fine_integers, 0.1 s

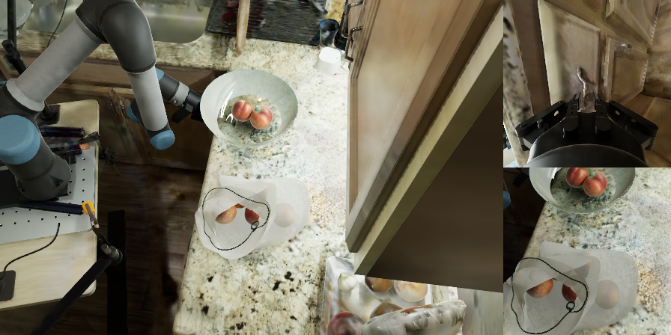R 547 216 -117, 73 -23 -64, -62 19 -77, 26. Camera 490 -757 1121, 9 52 -85, 98 -18 0
54698,21572,-11734,-14671,19866,-9289,2623

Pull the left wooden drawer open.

54905,21427,-11917,-14602,19850,-9228,1921
